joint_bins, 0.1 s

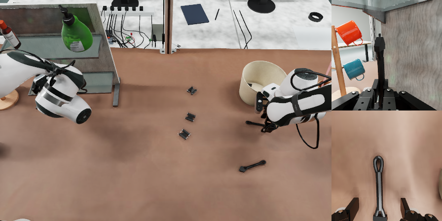R joints 4 20 4 -138 -2 158 -68, 488 -456 15, -1 1 -100, 98 -21 -1, 72. L joints -7 25 -11 -131 111 101 -155, 619 569 186, 65 75 -10, 75 -66 -3, 12. Camera 14 2 887, 53 0 -85, 2 -100 1

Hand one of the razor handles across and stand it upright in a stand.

128 128 128 128 128 128 128 205 128 128 128 128 128 128 128 0
